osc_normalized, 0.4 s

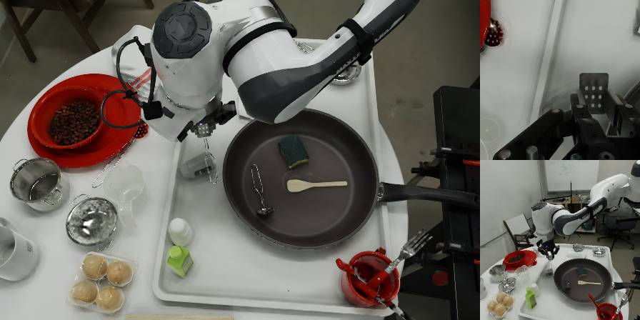R 685 -94 122, 6 -22 -97, -96 -27 0, 25. Camera 557 303 785, 6 -45 -89, -99 -13 -1

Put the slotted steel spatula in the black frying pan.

[0.001, 0.004, -0.006, 0.005, 0.001, 0.000, 1.00]
